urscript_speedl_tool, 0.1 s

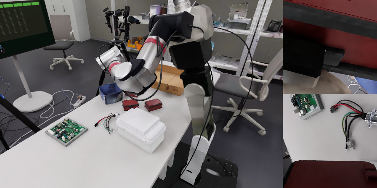R -52 491 995, -59 62 -51, 58 77 26, 72. L -139 459 1003, 8 66 75, -38 71 -59, 45. Camera 745, 0 53 85, 100 0 0

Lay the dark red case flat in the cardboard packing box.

speedl(in_tool([0.003, -0.002, -0.001, 0.00, 0.00, 0.00]), a=5) # right
rq_move(164) # right
speedl(in_tool([-0.009, 0.041, -0.002, 0.00, 0.00, 0.00]), a=5) # left
rq_move(255) # left
